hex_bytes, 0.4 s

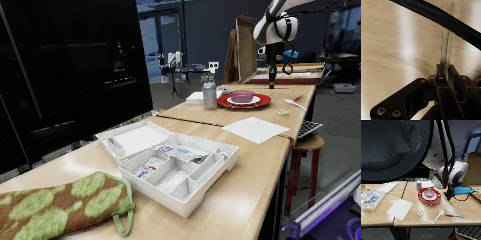R 464 229 999, -1 100 0, -46 -1 -89, 11. Camera 286, -4 35 94, 99 10 0

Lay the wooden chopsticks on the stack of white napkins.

7FE804805800800800FFF
